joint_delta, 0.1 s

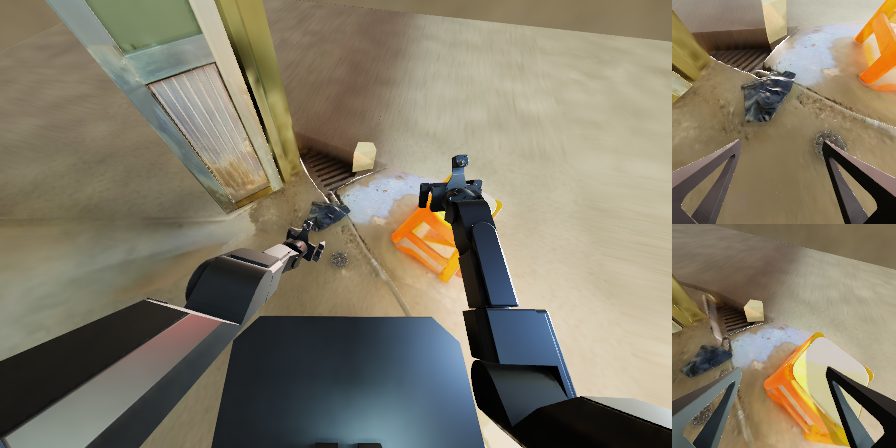R joints -7 8 0 -89 -1 1 37, 615 -263 421, 85 -7 -51, -1 -99 12, 99. L joints 32 1 -16 1 -10 -12 22, 586 120 151, 70 -36 -62, -49 -87 -4, 94. Torso joints 249. Base. Camera 216 25 911, 49 1 -87, 1 -100 0

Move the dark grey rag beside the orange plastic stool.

R500500499488499500510500 L500507497499498496499499 T503 B500500500
